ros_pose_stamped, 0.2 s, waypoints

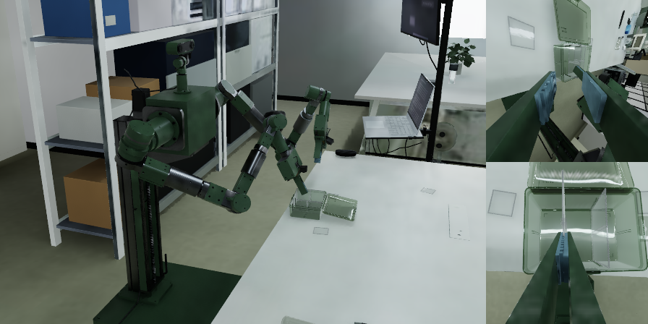R 553 25 66, 48 -1 -88, 4 -100 3, 1. L 575 165 154, 3 -71 -70, 3 -70 71, 32. Base. Camera 893 -1713 822, -30 89 -34, 95 32 0
right_pose: {position: {x: 0.5531, y: 0.0251, z: 0.0664}, orientation: {x: 0.968, y: 0.022, z: 0.249, w: 0.009}}
right_gripper: {position: 0.0009}
left_pose: {position: {x: 0.5747, y: 0.1645, z: 0.1545}, orientation: {x: 0.922, y: 0.022, z: 0.008, w: 0.386}}
left_gripper: {position: 0.0325}
base: {forward: 0.0000, left: 0.0000, turn_left: 0.000}

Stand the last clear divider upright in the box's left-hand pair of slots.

right_pose: {position: {x: 0.5519, y: 0.0252, z: 0.0642}, orientation: {x: 0.968, y: 0.025, z: 0.249, w: 0.006}}
right_gripper: {position: 0.0000}
left_pose: {position: {x: 0.5748, y: 0.1645, z: 0.1547}, orientation: {x: 0.922, y: 0.021, z: 0.007, w: 0.386}}
left_gripper: {position: 0.0322}
base: {forward: 0.0000, left: -0.0001, turn_left: -0.001}
